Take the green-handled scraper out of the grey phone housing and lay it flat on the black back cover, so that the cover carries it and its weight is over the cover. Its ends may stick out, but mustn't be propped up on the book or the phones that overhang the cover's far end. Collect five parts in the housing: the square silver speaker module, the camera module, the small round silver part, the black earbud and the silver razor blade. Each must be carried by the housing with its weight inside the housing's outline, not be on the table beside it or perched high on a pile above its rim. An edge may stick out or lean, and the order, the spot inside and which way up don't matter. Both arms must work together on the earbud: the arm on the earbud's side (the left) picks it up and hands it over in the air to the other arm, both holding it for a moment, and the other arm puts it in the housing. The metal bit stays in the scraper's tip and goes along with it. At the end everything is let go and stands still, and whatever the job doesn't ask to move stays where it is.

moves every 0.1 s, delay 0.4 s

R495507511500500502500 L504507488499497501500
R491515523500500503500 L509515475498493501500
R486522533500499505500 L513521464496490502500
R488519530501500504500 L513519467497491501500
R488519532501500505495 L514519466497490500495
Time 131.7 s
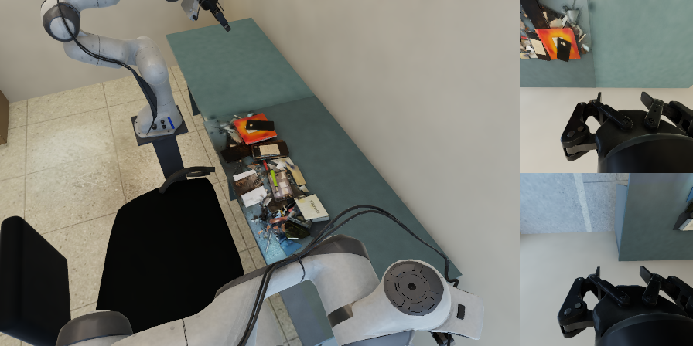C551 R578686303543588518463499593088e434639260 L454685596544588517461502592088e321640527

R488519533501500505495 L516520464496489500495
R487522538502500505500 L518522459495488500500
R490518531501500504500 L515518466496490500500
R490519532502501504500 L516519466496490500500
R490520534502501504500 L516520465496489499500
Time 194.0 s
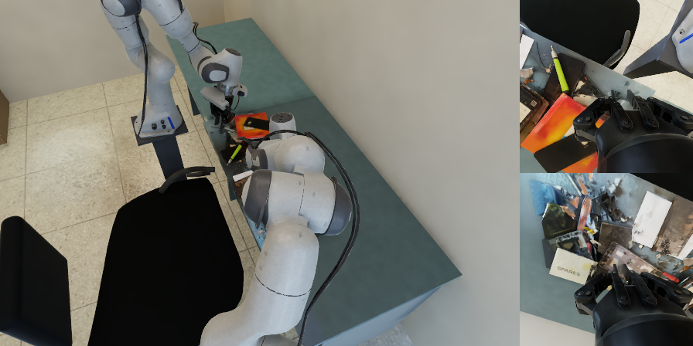C551 R514766445508600497432507573018e509642343 L443768531476595480425495566034e385615531

R502513502498503498490
R502513503499502498490
R502510503499502498490
R501508504
R501505504
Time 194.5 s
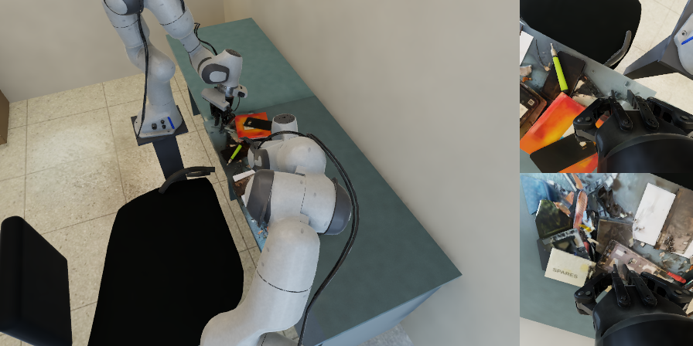C551 R515770446506600496433507574018e510645345 L443769531476595480424495565034e386614532

R501504504
R501504504
R502504504
R501504503
R501503502
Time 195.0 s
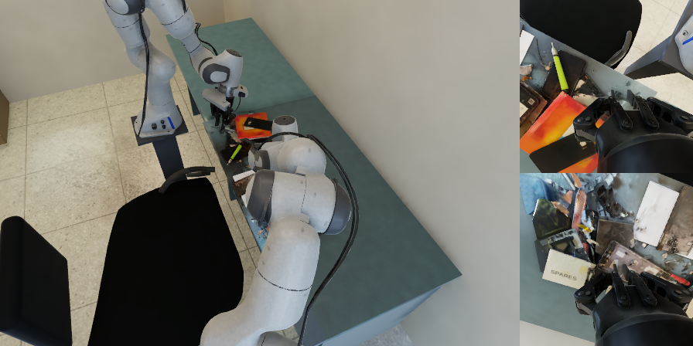C551 R515772446506600495434508574018e510646346 L444769531476595480424495565034e387614532

R502502501
R502501500
R503499499
R502499499
R501499498
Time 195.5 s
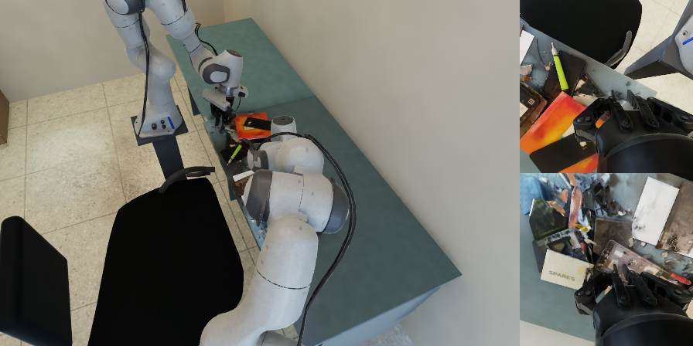C551 R515773447507600495435508575018e509647347 L444769531476595480424495565034e387614532

R500499498
R500499498
hold
hold
hold
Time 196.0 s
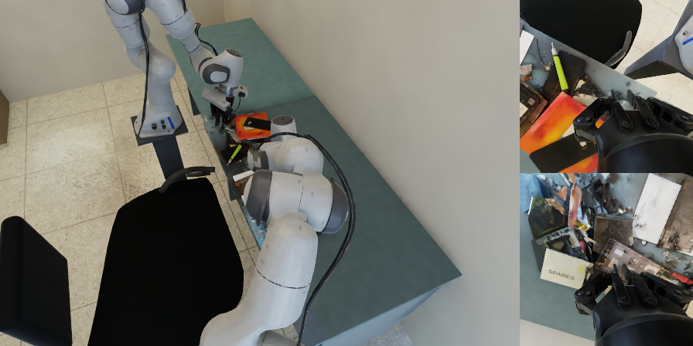C551 R516773447508600495435509575018e509648347 L444769531476595480424495565034e387614532

R499499499500500500514
R499499499500500500512
R499499499500500500512
hold
hold
hold
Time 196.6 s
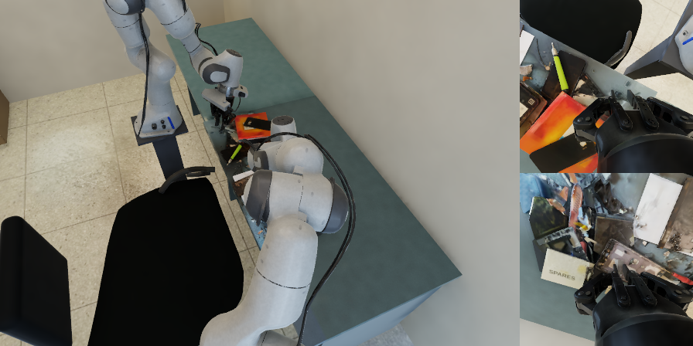C551 R516773447508600495435509575022e509647347 L444769531476595480424495565034e387614532

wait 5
R500488499
R500477499
R489477500501506501500
R479482500502512503500
R467492499503518504490
R460501496503521506490
R467504496503517505494
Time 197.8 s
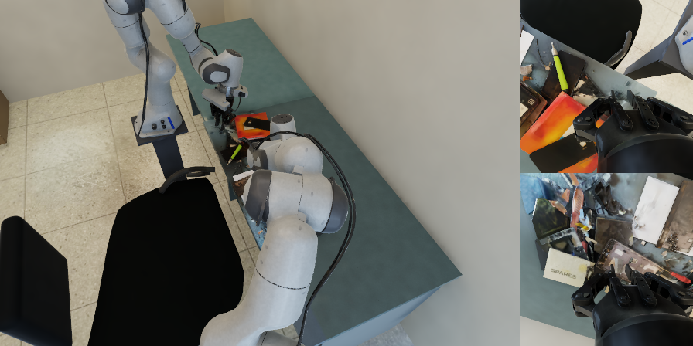C551 R515771447509599495435510576030e509647346 L444769531476595480424495565034e387614532

R470505497503515505500
R475504500504514505500
R478503501505514505500
R480503501505513504500
R484504501504510504500
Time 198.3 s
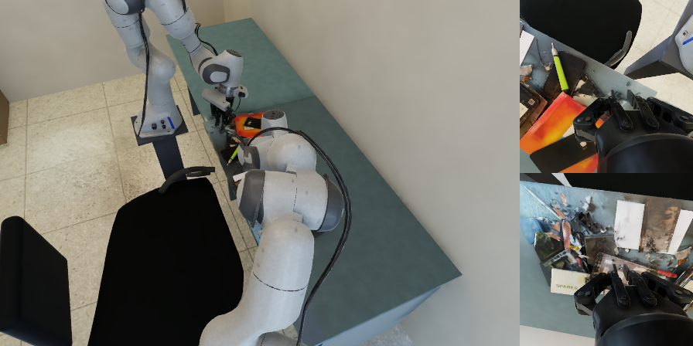C551 R505767447506600495451507587021e506644345 L444769531476595480424495565034e387614532

R487506501504508503500
R490507501504506503500
R492509502503505503500
R492510502503505503500
R493509503503505503500
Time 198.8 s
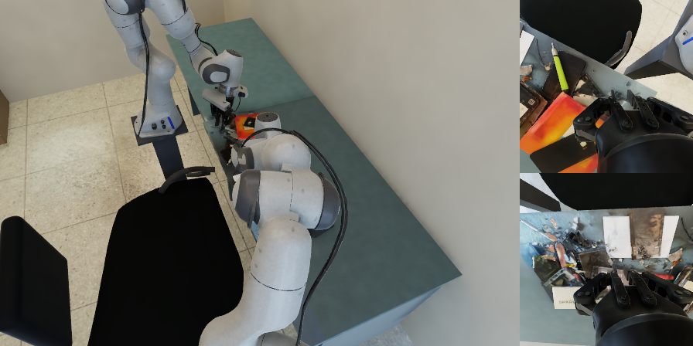C551 R498769447503600497464504593021e504643345 L444769531476595480424495565034e387614532

R494508504503504503500
R496507504503503502500
R497506505503502502500
R498506505503502502500
R498506505503501502500
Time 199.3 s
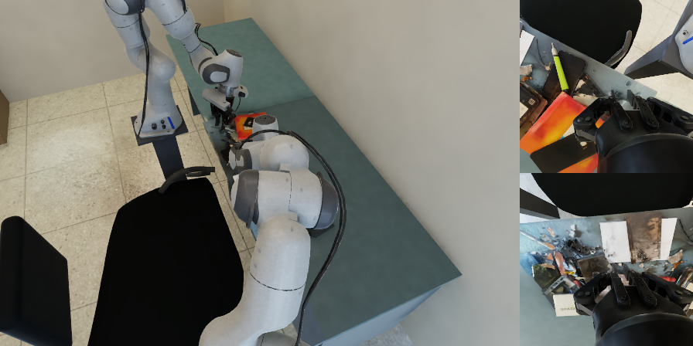C551 R496770446502600497468503595021e503643345 L444769531476595480424495565034e387614532

R498505503502501502500
R499504502
R499502502
R499501501
R500501501
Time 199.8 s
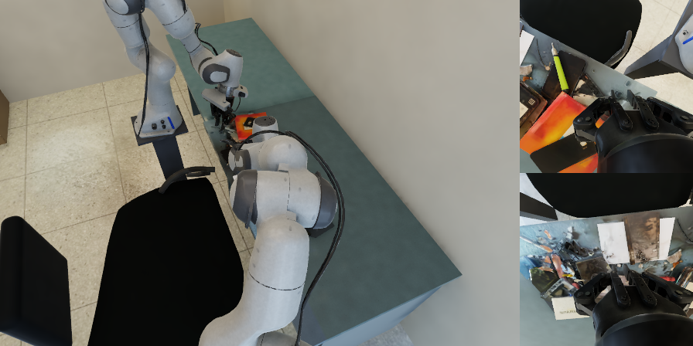C551 R495771446501600499470501595021e502644346 L444769531476595480424495565034e387614532

hold
hold
hold
hold
hold
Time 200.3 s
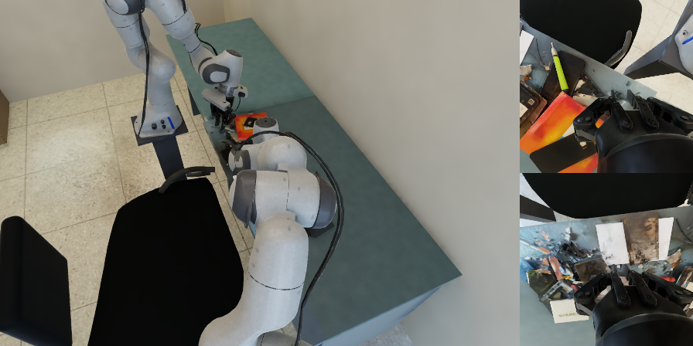C551 R495772447500600500471500596021e502644346 L444769531476595480424495565034e387614532

R500502502498499506500 L500506499498500501500
R501505503497499512500 L499513499497500503500
R502505503497499511500 L499513499497500503500
R503506504495499512500 L500516497496499503500
R501505503494499512500 L502517494496498502500
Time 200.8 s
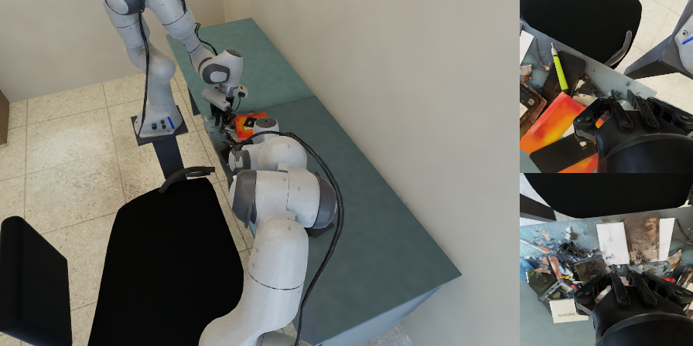C551 R495772447500600500470500595021e503644346 L444769531476595480424495565034e388614533

R497504503494499512500 L503516492497497502500
R497504502495499509500 L502513491497497502500
R497506501496499506500 L502510491498497502500
R496507500497500504500 L503508492498497501500
R495504499497500503500 L504506493499497501500
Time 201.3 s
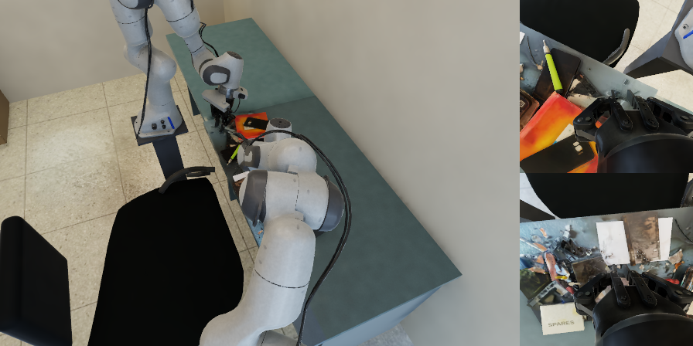C551 R496774448487599497469499595021e507647347 L443773533475595480426494567034e394614539

R496503499497500502500 L504504494499497501500
R500500500500500500500 L500500500500500500500
L500500500
hold
hold
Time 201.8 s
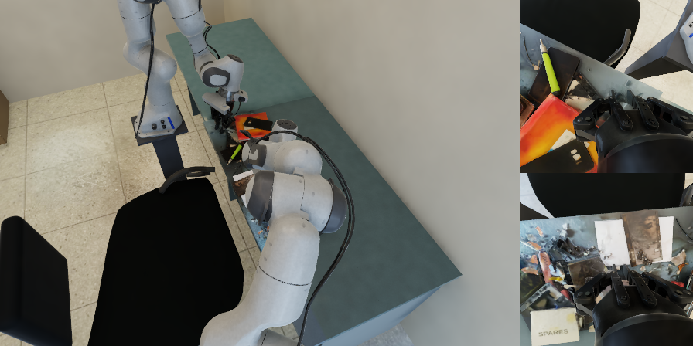C551 R496777448482598495468499595021e510651349 L442776532474594479425494566034e399615547

hold
hold
hold
hold
hold
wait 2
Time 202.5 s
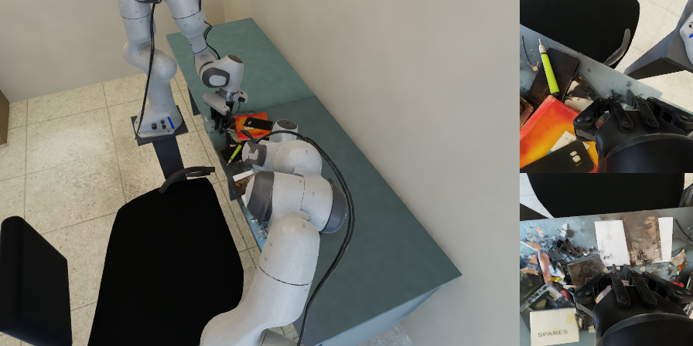C551 R496777448482598495468499595021e510651349 L442776532474594479426494567034e399615547

R500500500500500500479 L501500499500500500467
R500500500500500500479 L501500500500500500467
R500500500500500500483 L501500500500500500470
R500500500500500500493 L501500500500500500480
R500500500500500500493 L501500500500500500480
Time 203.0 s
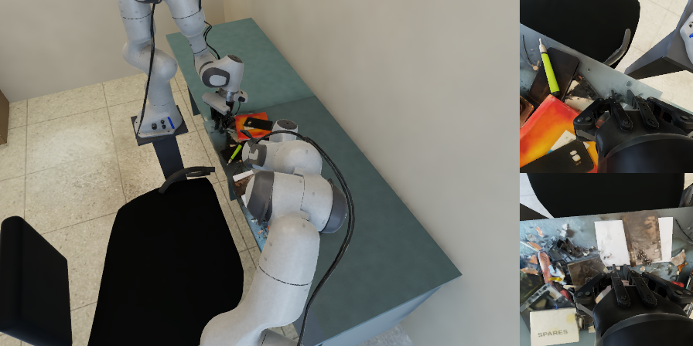C551 R496777448482598495468499595019e510651349 L442776532474594479425494566032e399615547

R500500500500500500493 L501500500500500500480
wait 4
R500493500 L500493499
R500486500 L500486499
R500475500 L503475496
R500464499 L506465492
R499467497 L506470493
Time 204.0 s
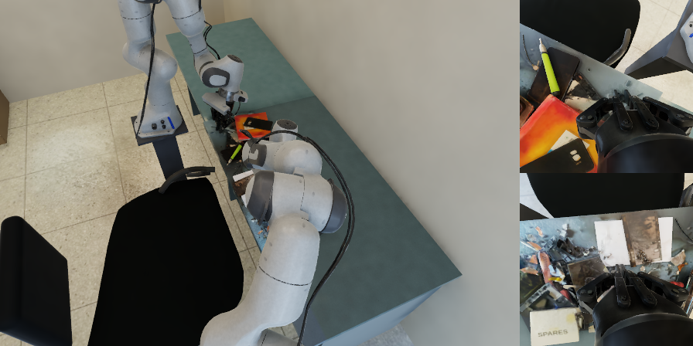C551 R496777448482598495468499595007e510651349 L442776532474594479425495566020e398615546

R498474494 L505478496502502499490
R497483491 L501487498
R497490490497500501493 L498493498
R496493490497501502493 L497495496
R496493490497501502493 L497496495
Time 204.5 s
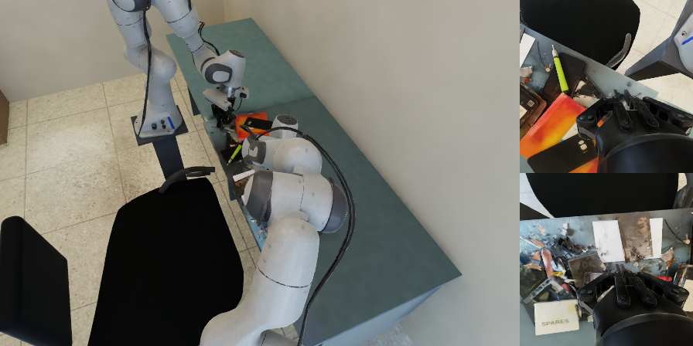C551 R497771451483599498468497595007e509649348 L444769530474594478425495566020e390614535

R497493491497501501493 L498497495
R498494493 L499498497
R499495496 L500499498
R499498498
hold
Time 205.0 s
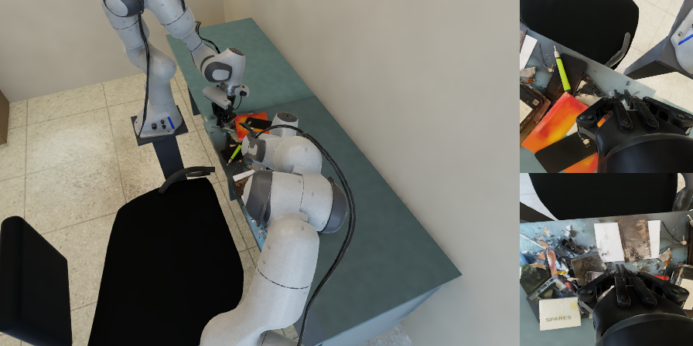C551 R497770450483598496468498595007e509647347 L444767530474594479425494566020e386615530

hold
hold
hold
R500501502
R500501502
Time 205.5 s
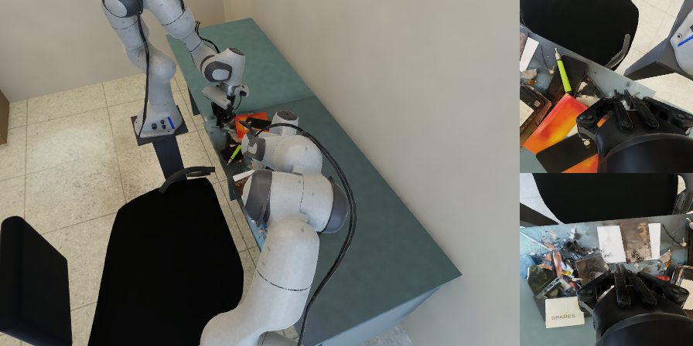C551 R496768448482598495468499595007e509646346 L444767530474594478426495567020e386615530

R500501502
R500501502
R500501502
R500501502
R514500497500499501493 L506496492498503497490
R529499492 L513491484496507493490
R541499488499499502493 L518488477494510491490
R536503487499498503493 L523484472493513488490
R526506488499498502493 L526482469492515486490
R511506491499497502493 L520485476494513488490
R501509494499497501493 L520485477494513488490
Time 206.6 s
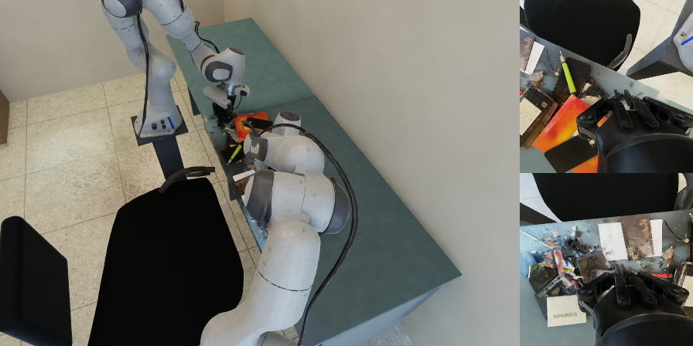C551 R500768447482598495470499595007e510646346 L446766527476594476428499569020e385615530

R496511497500497501493 L518486479494512489490
R497513499 L518487479494511489490
R498512501 L513491486496508492490
R499509502 L511493488496506493490
R499507504 L510495491497506494490
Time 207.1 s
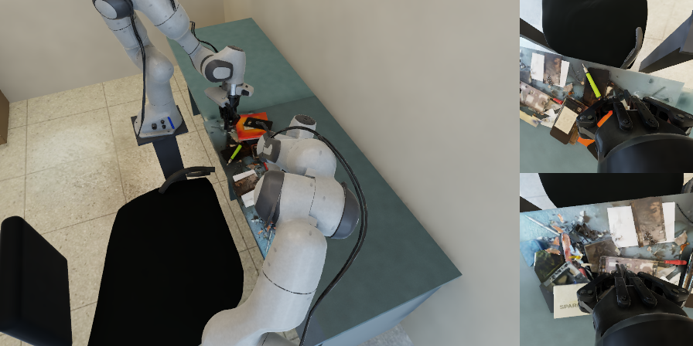C551 R509770444481598494470500595007e514646344 L455760516486595470441516579020e380615528

R499505504 L510495492497505494490
R500504505 L509496493498504495490
R500504505 L508497493498504496490
R500504504 L507498494498503496490
R500504503 L507499495498503496490
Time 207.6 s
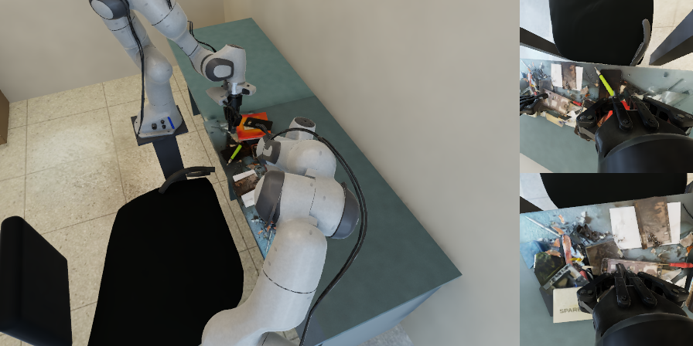C551 R508772443480598493470501595007e514647345 L460756510492593465452527584020e378615528

R501503502 L507499495498503496490
R501501501 L506500496499502497490
L505501498
L503502500
L502503501
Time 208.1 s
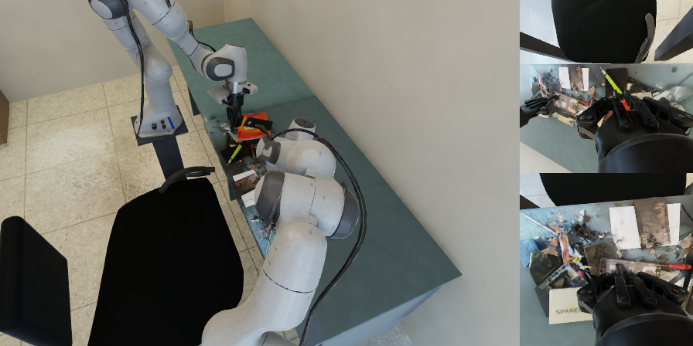C551 R508773444480598494468499595007e514647345 L462754506494593463458532585020e378615528

L501504501
L501504501
L501504502
L500504502
L499504501
L499503501
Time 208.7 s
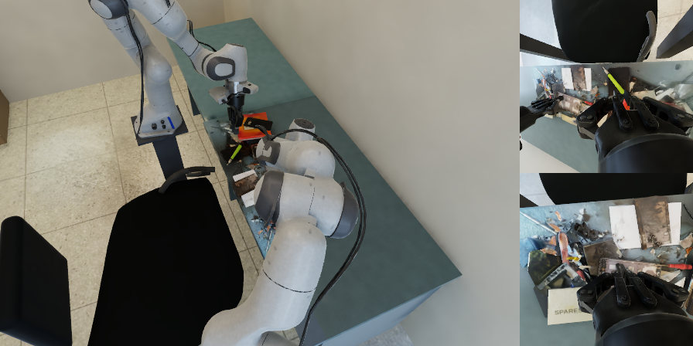C551 R508773444480598494468499595007e514647345 L464753505495592462461533586020e378615528

L498502501
L499501501
hold
hold
hold
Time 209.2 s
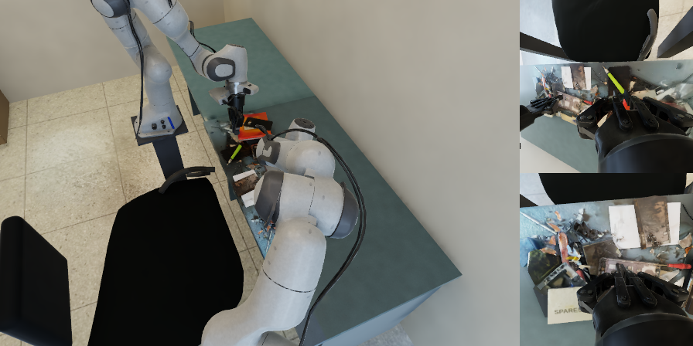C551 R508773444480598494468499595007e514647345 L464754505496592462460534585020e379615529

R500500499499500500514 L507499492498504496490
R500500499499500500512 L515499483495508492490
R500487500500500500512 L521499474492512489490
R500473500 L525499468491513488490
R498468507506501503500 L528499464490514488490
R495466513511502506500 L529499462489514488490
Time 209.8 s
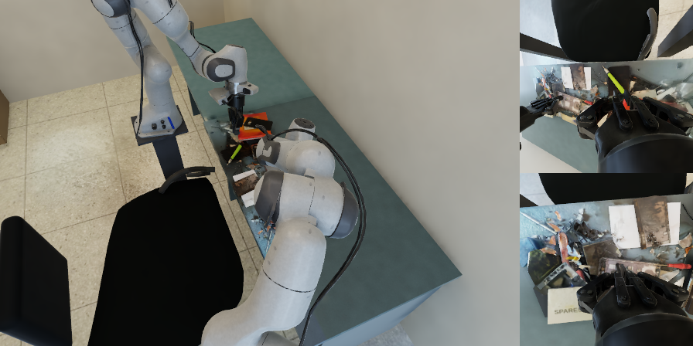C551 R508773444480598494468499595012e514647345 L465754505497592461462535586020e380615530

R493471518517502509514 L530499461489515488490
R492478520521503510514 L530499461489515488490
R493483519522503510511 L531499461489514488490
R493485519523503510500 L531499460488514488490
R492484520523504510500 L531498460488514488490
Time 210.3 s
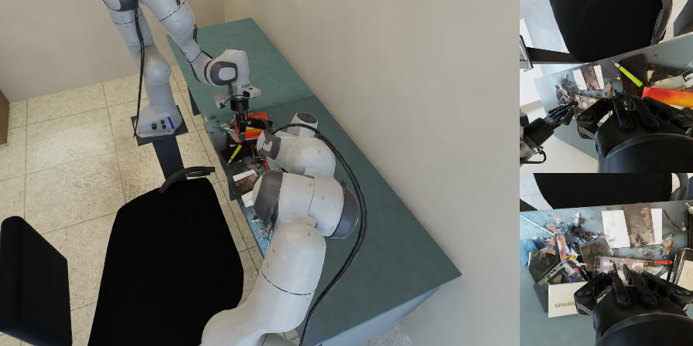C551 R507765449477597501470492595021e514645343 L472754496505588454484547587020e388614535

R491482521524504510500 L532498460488514488490
R492483520523504509500 L531497462488513488490
R493486519520503508500 L529497465489511490490
R494489517517503507500 L526497469490509491490
R496493512512502505500 L521496477493506494490
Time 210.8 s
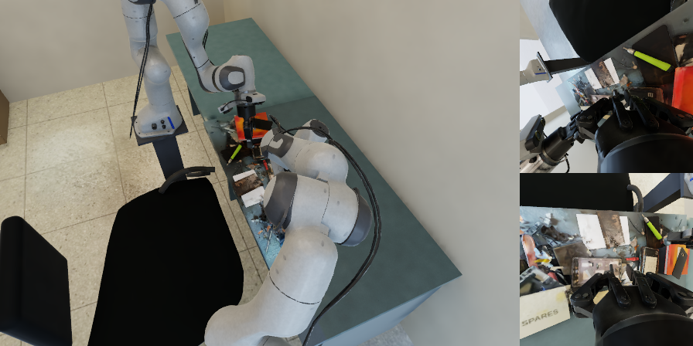C551 R505758459465589529478462590034e520643339 L480754485509582443508556582020e402616544

R496493511511502504500 L518496480494505495490
R497493511510502504500 L517495483495504495490
R497492511510502504500 L516494484495504495490
R498492510509502503500 L516494485495503496490
R498492509509502503500 L515494485495503496490
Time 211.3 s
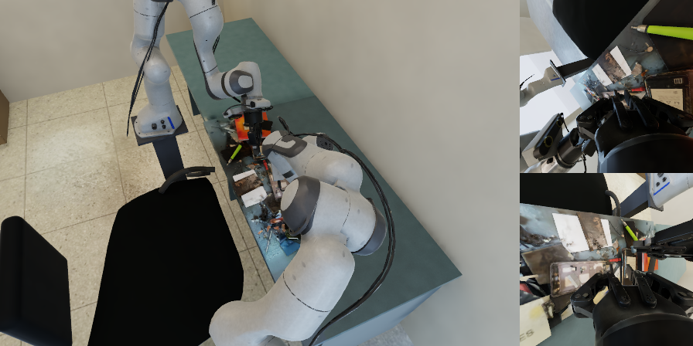C551 R503754466459578547485443581034e527645336 L487755476509575435526561575020e414620551

R498491509509502503500 L515494486495503496490
R498491509509502503500 L515495487496503496490
R500492507507501503500 L514495489496501497490e509505502
R501493504505501502500 L512495492497500498490
R502494503504501501500 L510494494
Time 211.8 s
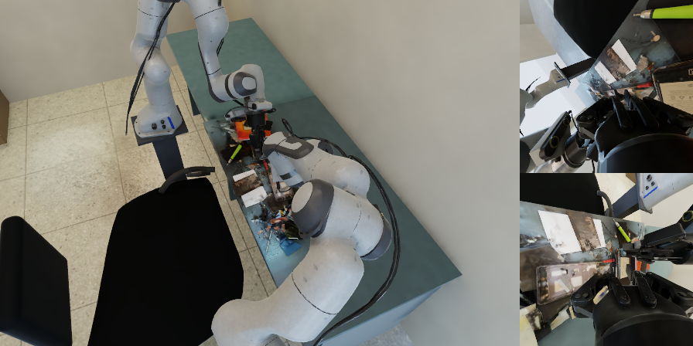C551 R501752469456572554488435575034e532648336 L490755473509572432533563571020e419623554

R502493503503502501500 L509494495
R501492503503502500500 L509493496
R501492503503502500500 L509493496
R501494502 L508494497
R501497500 L505496497
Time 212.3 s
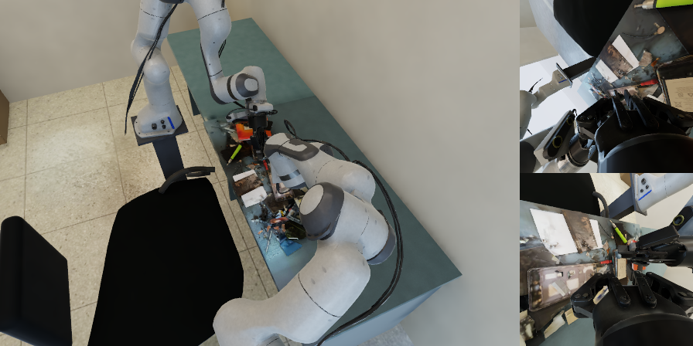C551 R501752470455568557490432573034e535651336 L491755471509571430536563569020e421624554

R501500499 L502498498
R501501499
L498500499
L498500499
hold
